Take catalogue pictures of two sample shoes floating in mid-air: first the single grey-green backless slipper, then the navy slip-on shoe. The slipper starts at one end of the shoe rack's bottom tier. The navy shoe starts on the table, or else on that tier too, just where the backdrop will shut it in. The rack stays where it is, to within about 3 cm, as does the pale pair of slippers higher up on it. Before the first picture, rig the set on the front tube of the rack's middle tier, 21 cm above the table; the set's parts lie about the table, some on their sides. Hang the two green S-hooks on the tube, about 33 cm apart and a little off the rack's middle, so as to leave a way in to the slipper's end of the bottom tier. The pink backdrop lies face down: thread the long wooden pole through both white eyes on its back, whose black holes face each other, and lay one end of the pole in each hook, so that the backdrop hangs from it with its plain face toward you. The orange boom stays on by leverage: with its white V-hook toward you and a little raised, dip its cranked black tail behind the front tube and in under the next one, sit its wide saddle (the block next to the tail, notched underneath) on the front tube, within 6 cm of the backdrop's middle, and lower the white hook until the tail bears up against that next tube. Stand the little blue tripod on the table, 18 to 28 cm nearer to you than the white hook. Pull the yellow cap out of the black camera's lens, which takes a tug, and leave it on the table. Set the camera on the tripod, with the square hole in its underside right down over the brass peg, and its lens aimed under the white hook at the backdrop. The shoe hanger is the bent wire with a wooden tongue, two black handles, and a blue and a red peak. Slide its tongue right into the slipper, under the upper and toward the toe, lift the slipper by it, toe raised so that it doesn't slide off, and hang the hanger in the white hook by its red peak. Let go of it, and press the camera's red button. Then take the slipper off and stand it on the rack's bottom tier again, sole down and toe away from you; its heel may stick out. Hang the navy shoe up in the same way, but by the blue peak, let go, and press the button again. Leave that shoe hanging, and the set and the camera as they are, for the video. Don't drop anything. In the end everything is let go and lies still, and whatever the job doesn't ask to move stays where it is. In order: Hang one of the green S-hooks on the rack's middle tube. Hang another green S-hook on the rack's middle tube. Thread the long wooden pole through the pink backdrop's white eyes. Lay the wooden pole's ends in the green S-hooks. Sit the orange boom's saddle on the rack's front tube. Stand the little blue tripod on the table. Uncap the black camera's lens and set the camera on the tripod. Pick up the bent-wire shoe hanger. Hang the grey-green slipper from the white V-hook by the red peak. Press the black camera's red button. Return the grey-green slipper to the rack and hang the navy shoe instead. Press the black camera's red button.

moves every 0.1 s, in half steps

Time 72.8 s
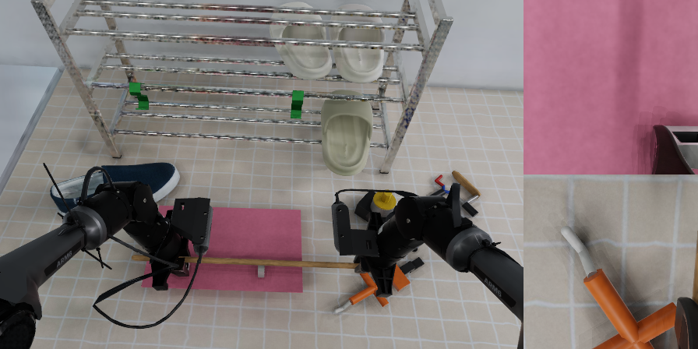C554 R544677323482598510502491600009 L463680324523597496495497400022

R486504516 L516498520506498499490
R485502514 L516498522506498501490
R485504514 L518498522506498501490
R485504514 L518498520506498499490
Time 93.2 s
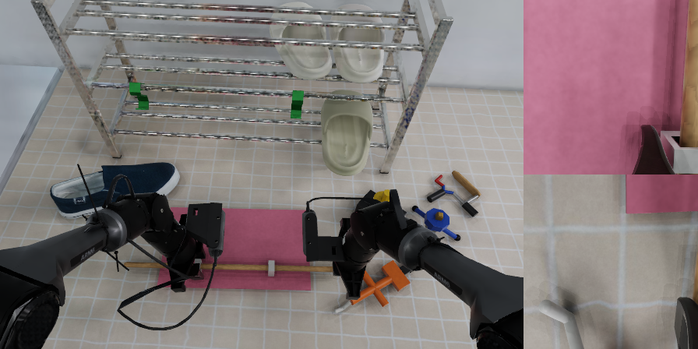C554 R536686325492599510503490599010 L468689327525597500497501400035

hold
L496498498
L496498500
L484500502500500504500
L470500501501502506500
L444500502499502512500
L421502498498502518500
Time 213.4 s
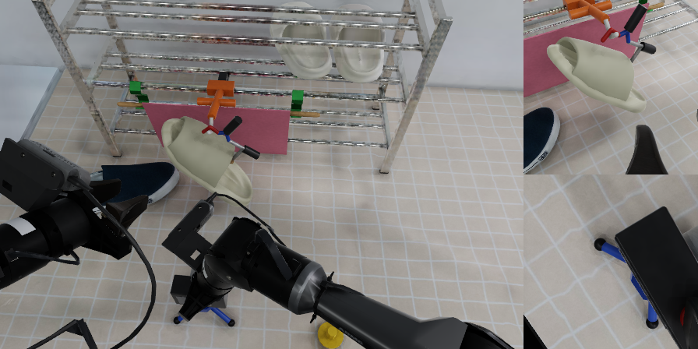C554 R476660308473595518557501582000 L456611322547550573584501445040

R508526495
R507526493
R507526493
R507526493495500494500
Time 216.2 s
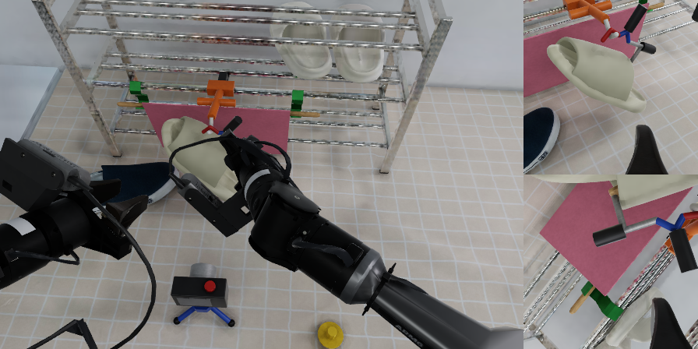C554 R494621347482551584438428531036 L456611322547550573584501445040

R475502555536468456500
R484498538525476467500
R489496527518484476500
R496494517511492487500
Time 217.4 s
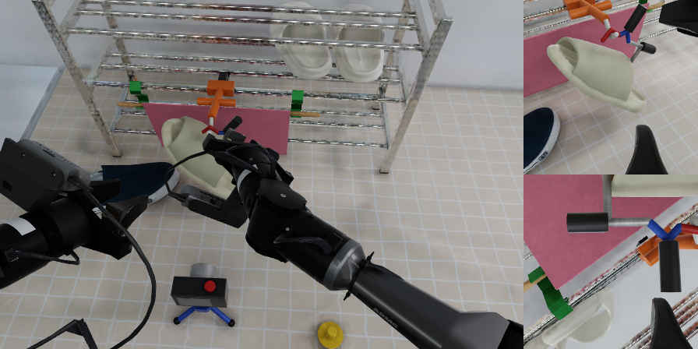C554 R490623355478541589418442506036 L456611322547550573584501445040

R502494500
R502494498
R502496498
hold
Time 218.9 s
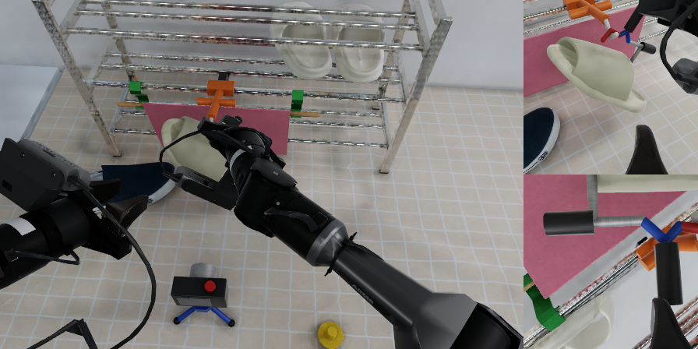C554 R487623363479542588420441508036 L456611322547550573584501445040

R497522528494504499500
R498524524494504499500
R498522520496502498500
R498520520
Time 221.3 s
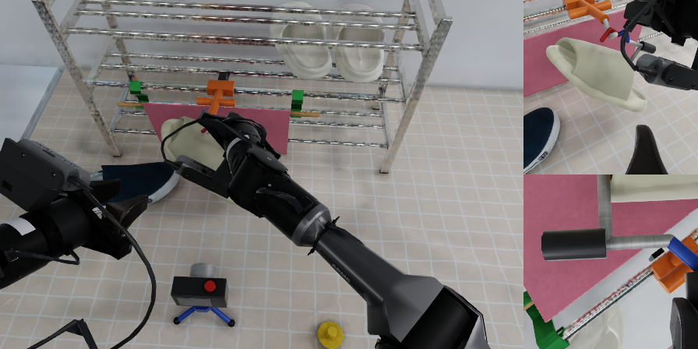C554 R486629371481544588419442512015 L456611322547550573584501445040

R498498498500500500487
hold
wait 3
R498492500
R500484500502498500490
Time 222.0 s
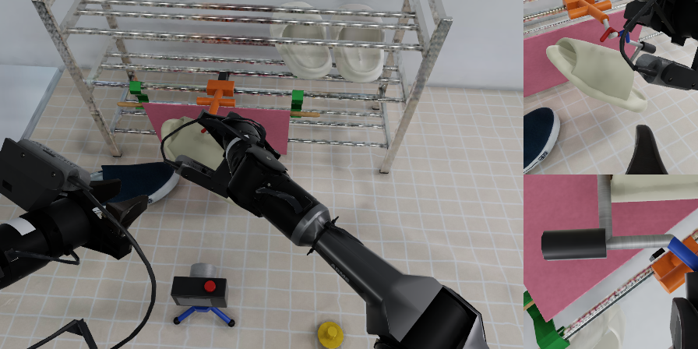C554 R486629371481545588419443512015 L456611322547550573584501445040

R500476500504496500490
R500466500506494501490
R497456494508494503490
R499448490510494503490
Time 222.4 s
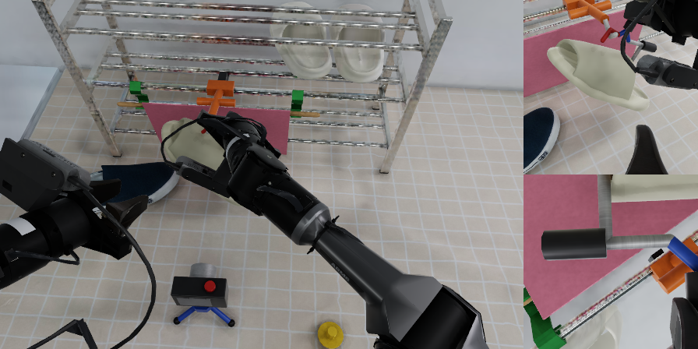C554 R486629371481545587418444511015 L456611322547550573584501445040

R497448474511494505490
R496450460509494505490
R494460446509496505490
R493468436506496503490
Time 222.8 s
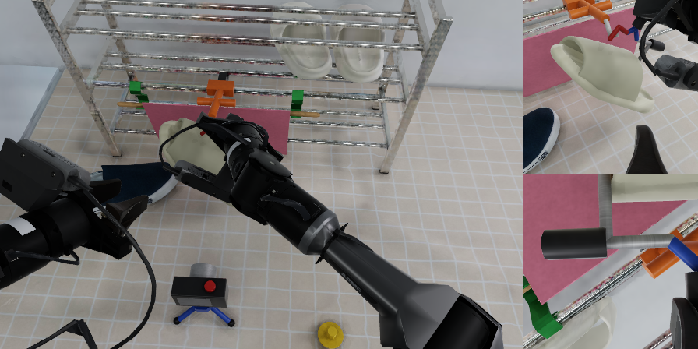C554 R486625365480544588418444509015 L456611322547550573584501445040

R502480425506498501490
R512484420506500499490
R523486415506502497490
R533488412504504496490
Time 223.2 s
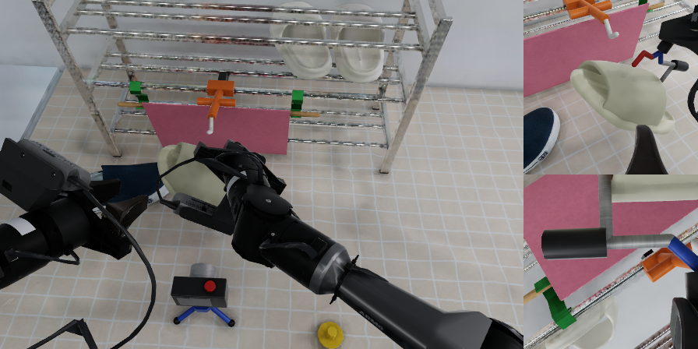C554 R488626352481544588416446508015 L456611322547550573584501445040

R568500439503508486490
R601512465502510476490
R621520522503512470490
R629524565502514466490
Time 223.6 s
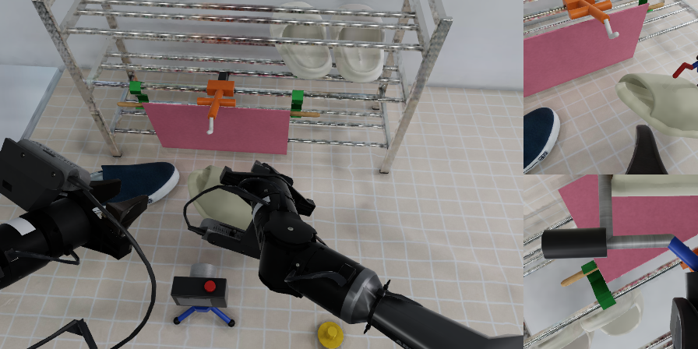C554 R498630345488547587411455512015 L456611322547550573584501445040

R602532576502512464490
R571542567500508462490
R522558542498502460490
R492562523498500460490
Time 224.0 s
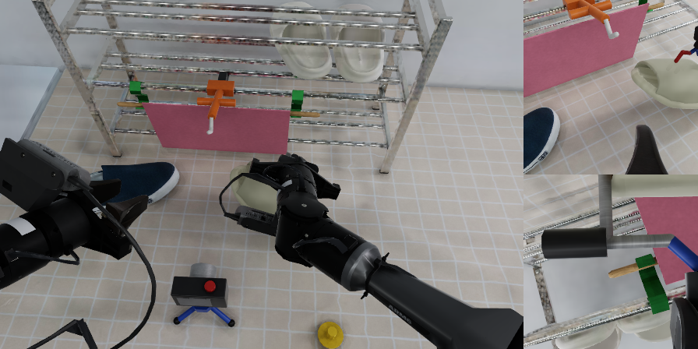C554 R512640357504550586404477518015 L456611322547550573584501445040

R481554512498500462490
R479546506498500462490
R481538506498500462490
R484536506498500462490
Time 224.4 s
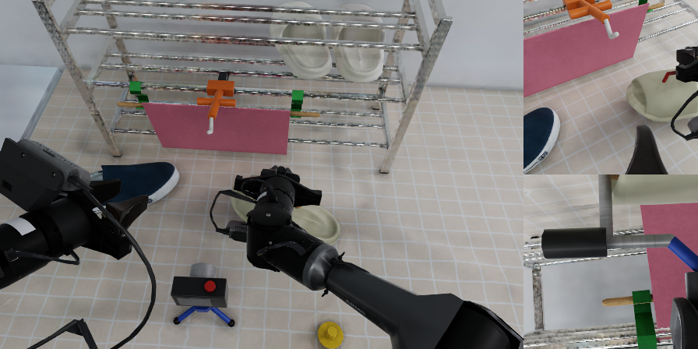C554 R508649358512551585402493518015 L456611322547550573584501445040

R488532505498500464490
R490530505499500466490
R494524505501502472490
R496518504502502476490
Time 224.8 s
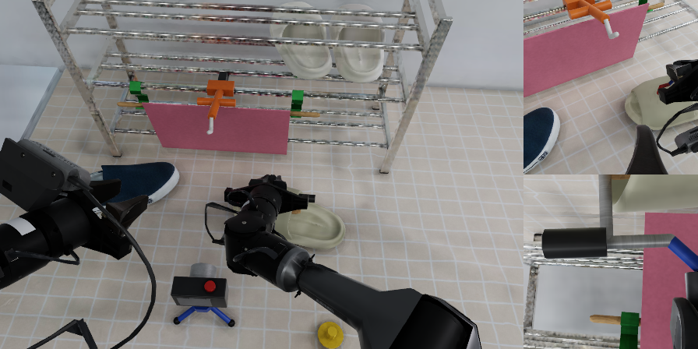C554 R504657358520551584402511517015 L456611322547550573584501445040

R506514503502502482490
R516508502502500484490
R534502497503500488490
R552500493501500488490
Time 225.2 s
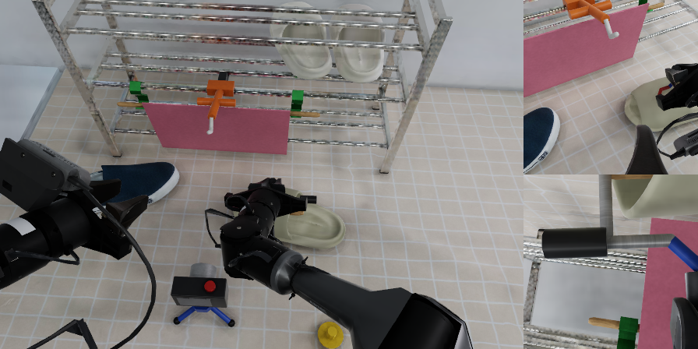C554 R505659358523550584403517516015 L456611322547550573584501445040

R565492489501500492490
R574478492
R576474492
R578474492
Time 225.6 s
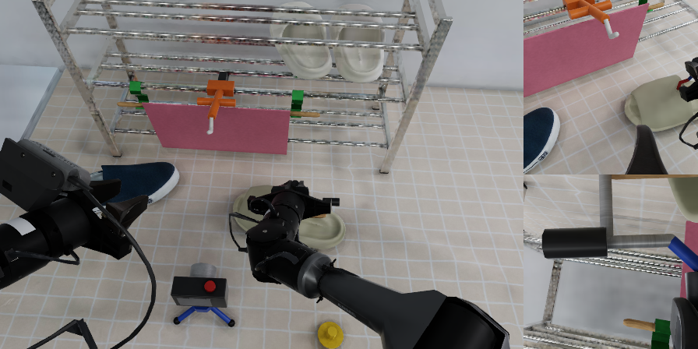C554 R517657356524550583403519517015 L456611322547550573584501445040

R575472490
R573470490
R554466492
R536464494
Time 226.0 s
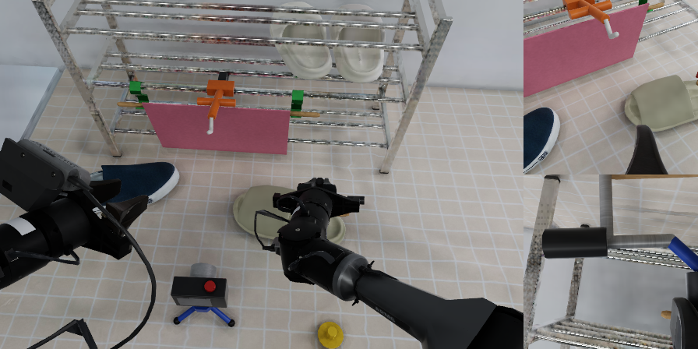C554 R527653355524549584403518517015 L456611322547550573584501445040

R518474498
R510488497
R510496497
R508498497
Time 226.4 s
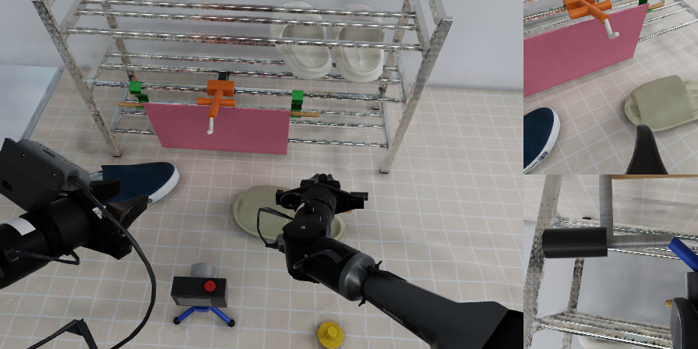C554 R527650355524548584403518517015 L456611322547550573584501445040

R508498497
R508498497
R508498499
R506500499
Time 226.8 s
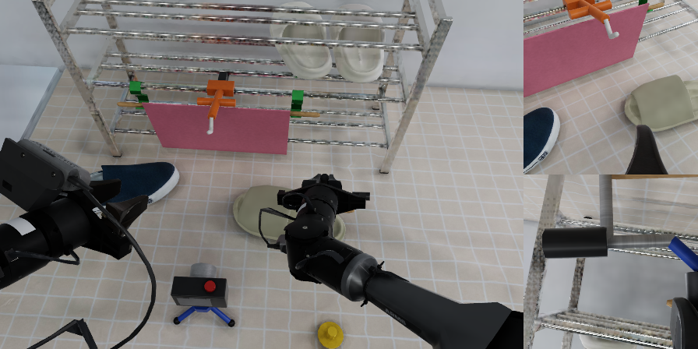C554 R528650355524548584403519517015 L456611322547550573584501445040

hold
hold
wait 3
R499500494498506504490 L507502505495500494500
R501500490497512510490 L515504511491500489500
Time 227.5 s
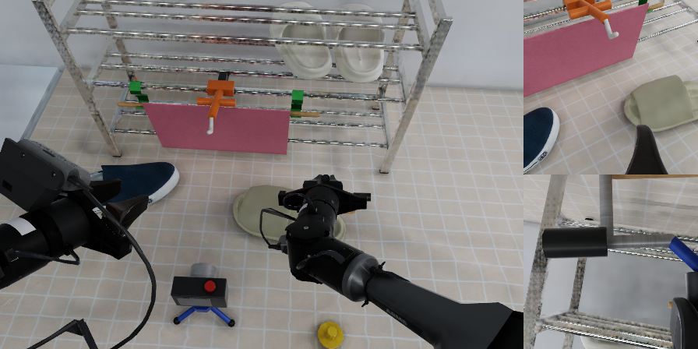C554 R528651354524549584403519517015 L456611322547550573584500445040

R502504476495528525490 L537512524479500474500
R502504464492542537490 L556516536468500463500
R501506448489556551490 L573522547457498452500
R500512438486564560490 L584526552450496447500
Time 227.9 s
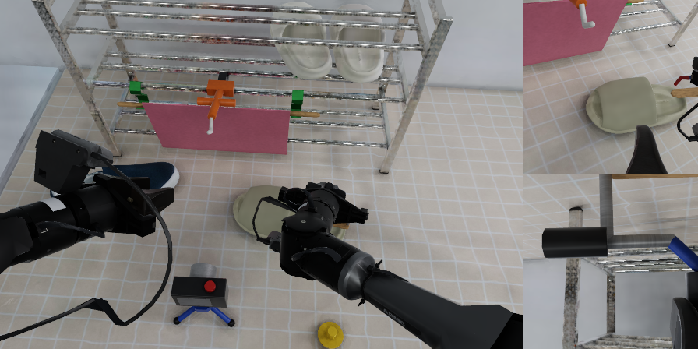C554 R529652349531558575408501538015 L466616328558553562581472448040

R501514432484568564490 L579526544453494455500
R501514430483570566490 L568522537460494462500
R501512430483570566490 L549512525471494473500
R497512430483570566490 L536504518480496480500
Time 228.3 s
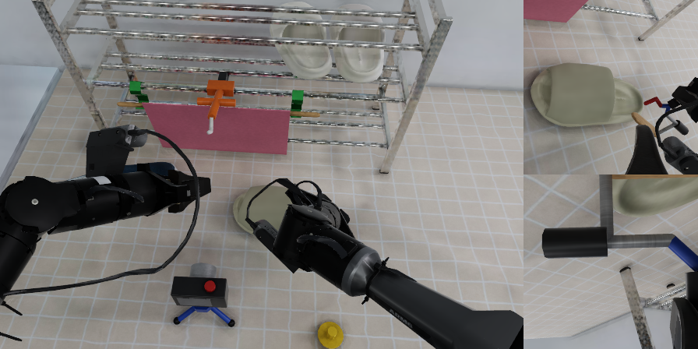C554 R529654338532576557432477570015 L476622333567554551574445461040

R497512432483572566490 L521498512491498489500
R499512434483572566490 L511494509497498494500
R497510434483572566490 L505490506
R497512432483572566490 L503490506
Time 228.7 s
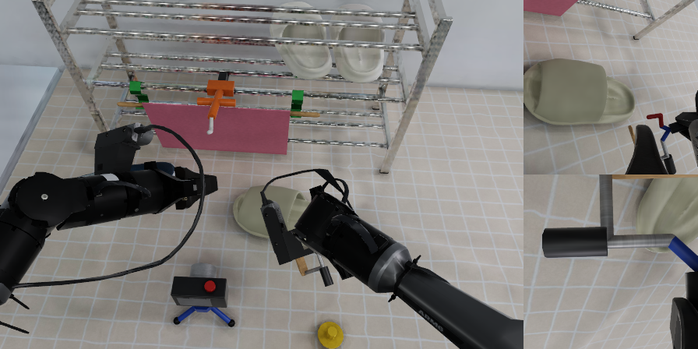C554 R530655328522589539476466591015 L478623334568554550573442464040

R497516430482570564490 L502490504
R493516432483570566490 L502490504
R482510446480570564490 L502492504
R473502455478572565490 L502496502
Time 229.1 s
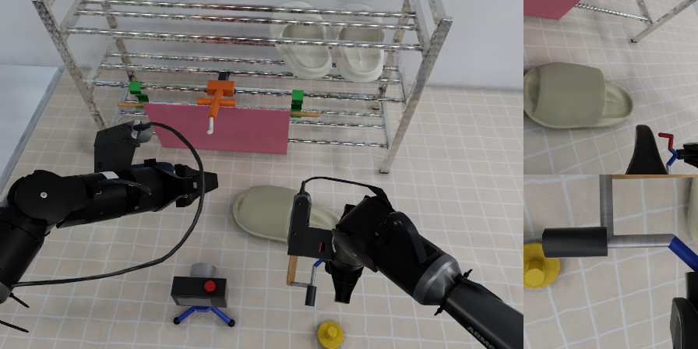C554 R531657318505596526518473595015 L478621334568553551573442464040

R461492472470572561490
R452484483466572558490
R441474498459570554490
R436468505453568553490
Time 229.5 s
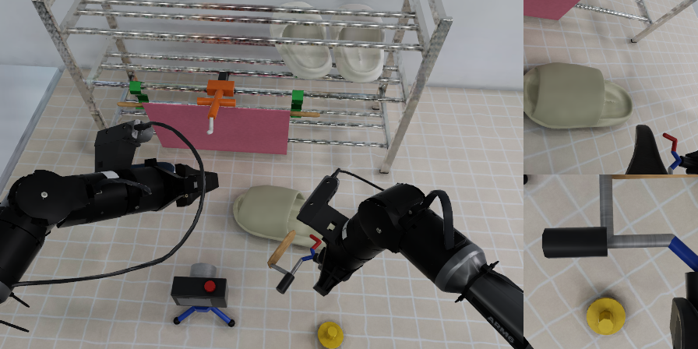C554 R524653315480597512562503578015 L478621335568553551573442464040

R433468509449568551490
R433470509447566552490
R433468511447566550490
R431466511447566552490
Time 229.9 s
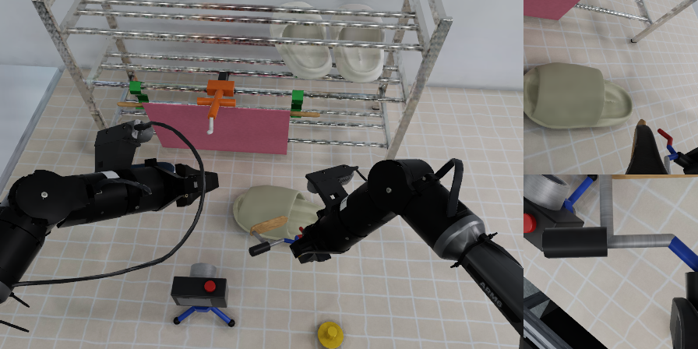C554 R515648317456590499581540544015 L478621335568553551573442464040

R431464513447566552490
R431462515447566552490
R430460521449566551490
R432462523449568551490
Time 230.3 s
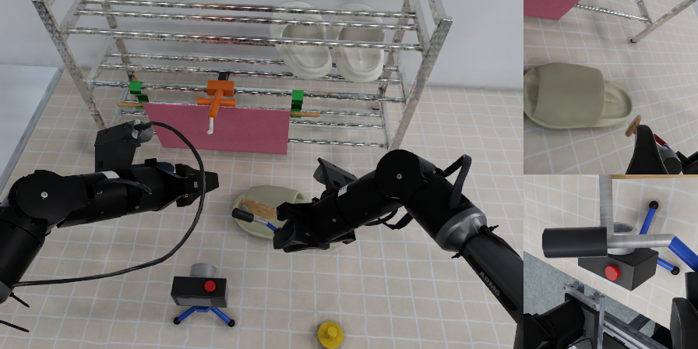C554 R505642319433575497575567500015 L478621335568553551573442464040

R434468523449566551490
R438468522451566549490
R446468522458556545490
R454466519466548538490
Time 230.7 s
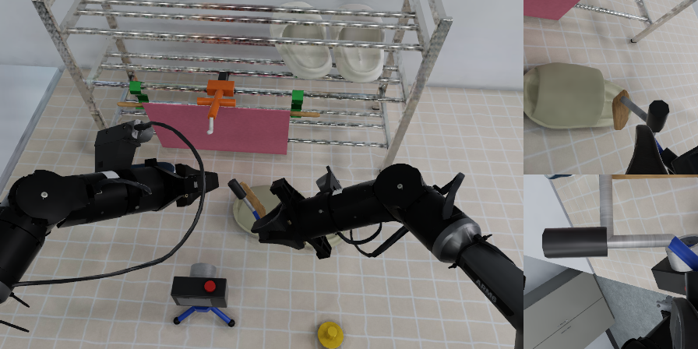C554 R496639322419558507550576459015 L478621335568553551573442464040

R463470512477534529490
R473476507482524522490
R482484504489514513490
R488488501495506509490
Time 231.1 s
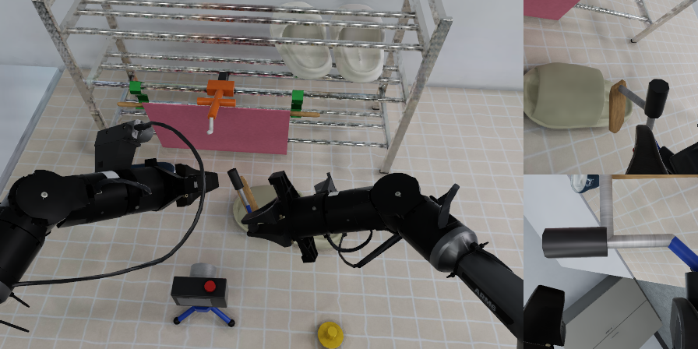C554 R493636324415551513537576447015 L478621335568553551573442464040

R490492499497504506490
R492492499
R492492499
R492492499
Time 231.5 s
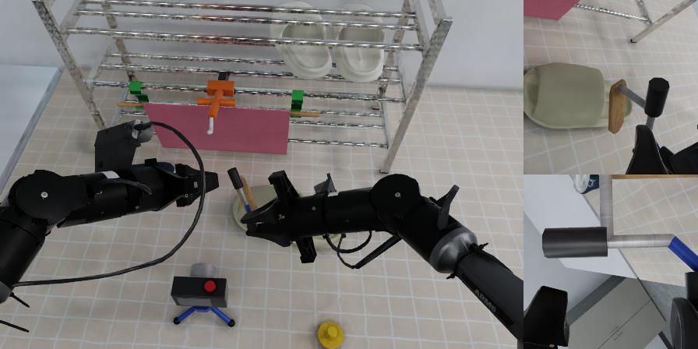C554 R493636324415550514536576446015 L478621335568553551573442464040

R494494499
R496496500
hold
hold
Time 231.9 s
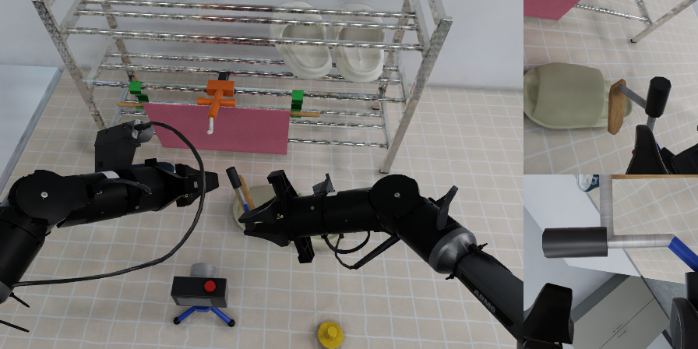C554 R492635324414549514534576445015 L478621335568553551573442464040

hold
L507506505
L515512511500502498500
L528524521502504498500
L537530524
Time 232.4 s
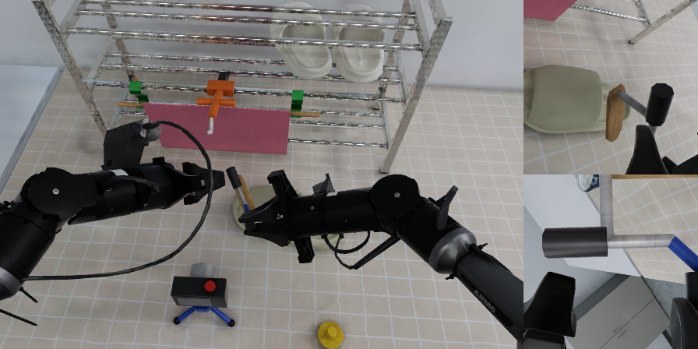C554 R492635324414549514534576445015 L481623337569552550572441463040

L530526519
L526524515502502500500
L522524514
L517520510
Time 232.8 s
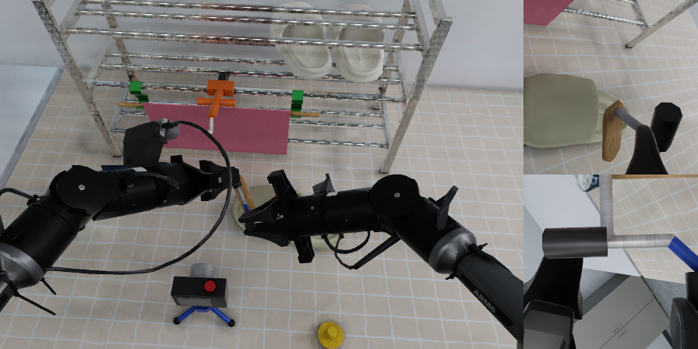C554 R492635324414549514534576445015 L486626340570551550571441462040

L515520509
L513518507
L513518507
L511514507
